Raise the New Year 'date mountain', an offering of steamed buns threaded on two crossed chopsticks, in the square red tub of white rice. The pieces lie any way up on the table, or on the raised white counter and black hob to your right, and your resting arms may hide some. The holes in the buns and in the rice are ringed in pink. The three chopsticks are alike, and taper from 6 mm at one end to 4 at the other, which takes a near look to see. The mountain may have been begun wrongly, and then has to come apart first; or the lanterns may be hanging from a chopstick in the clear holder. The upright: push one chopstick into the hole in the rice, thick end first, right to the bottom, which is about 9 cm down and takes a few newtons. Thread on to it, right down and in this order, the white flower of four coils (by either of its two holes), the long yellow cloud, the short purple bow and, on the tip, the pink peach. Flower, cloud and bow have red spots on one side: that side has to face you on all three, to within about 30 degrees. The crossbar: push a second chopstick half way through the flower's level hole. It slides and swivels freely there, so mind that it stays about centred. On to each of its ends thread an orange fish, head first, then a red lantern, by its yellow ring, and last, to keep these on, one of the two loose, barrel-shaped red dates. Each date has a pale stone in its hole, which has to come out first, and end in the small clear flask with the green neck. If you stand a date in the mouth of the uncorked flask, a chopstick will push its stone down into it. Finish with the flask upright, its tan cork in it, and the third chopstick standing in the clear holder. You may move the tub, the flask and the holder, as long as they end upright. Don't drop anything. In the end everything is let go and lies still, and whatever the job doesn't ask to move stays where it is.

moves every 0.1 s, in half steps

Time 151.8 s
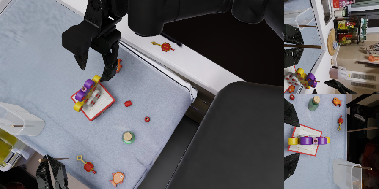C577 R466675302471586458417498555058e565628336 L440669248465517592593501536005e525636132

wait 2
R498498501e498498501
R495500503498502501500e500500500
R489502504497506502500e500500500
R484504507496510505500e502502499
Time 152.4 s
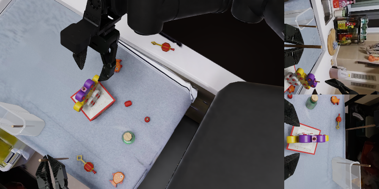C577 R464675303468585458418498557058e565628336 L440669248465517592593501536005e525636132

R482506509496510505500e503504498
R478508511494514506500e503504498
R472508512492516507500e503504498
R470508516492518507500e503504498
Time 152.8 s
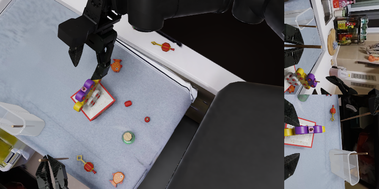C577 R459675305459581458424496565058e566629336 L440669248465517592593501536005e525636132

R466508520491522508500e505504497
R467508522489524509500e507506496
R468510528491526508500e507506496
R468512533490530506500e507506496
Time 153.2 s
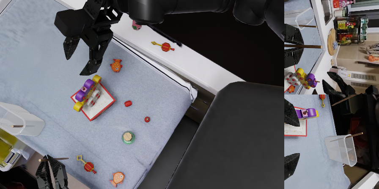C577 R451676310446575461438496578058e567629336 L440669248465517592593501536005e525636132

R468512540490532506500e507506496
R471514545490534506500e509506495
R476516549489536504500e509508495
R481518553490538503500e509508495
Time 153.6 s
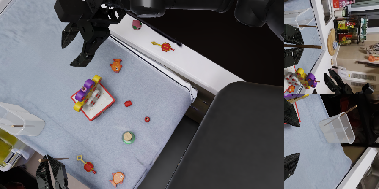C577 R445678319434569471460500592058e568630335 L440669248465517592593501536005e525636132

R486520559489540502500e509506495
R495524561490540499500e509506495
R500528567491542496500e509506495
R509530567490542494500e509506495
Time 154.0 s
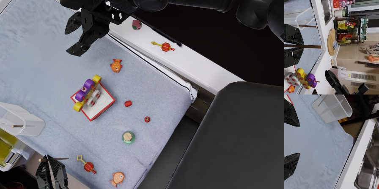C577 R443682333428568487489507599058e570631334 L440669248465517592593501536005e525636132

R518534569489544493500e510508494
R525538566489544490500e510508494
R535540563490542487500e509506495
R545540560492540486500e510506494
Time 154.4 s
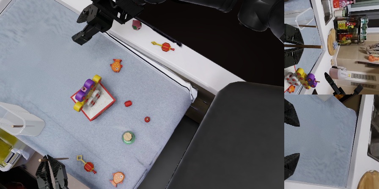C577 R448688346432573505521513597058e571632333 L440669248465517592593501536005e525636132

R552540555491540485500e510506494
R557542550490538483500e509506495
R563542547490536480500e509506495
R567540539489534478500e508506493
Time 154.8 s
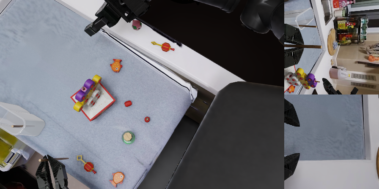C577 R460695357445582517548514586058e573633332 L440669248465517592593501536005e525636132

R568536532490532480500e509506495
R569534526490530480500e510506494
R572534520489528478500e509506495
R571528518489524478500e507504496
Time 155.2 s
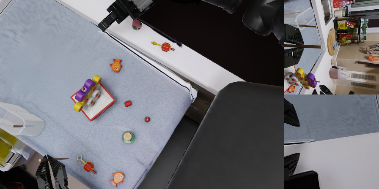C577 R475701362462590521567511573058e575634332 L440669248465517592593501536005e525636132

R567524511490522480500e507504496
R564522511491520482500e509504495
R561520505491518482500e507504496
R558516503491516482500e505504497
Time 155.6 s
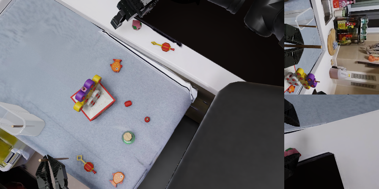C577 R487704364477595520578505563058e576635331 L440669248465517592593501536005e525636132

R551514500491512485500e505504497
R544512499493510488500e505504497
R537510499494510490500e505504497
R531508498495508491500e503502498
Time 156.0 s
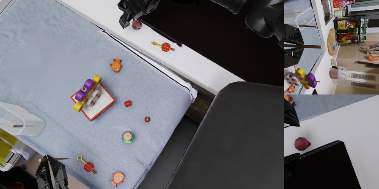C577 R496705364487598517582501557058e577635331 L440669248465517592593501536005e525636132

R522506498496506493500e503502498
R513506499e501502497
R507504500e499502498
R503504498
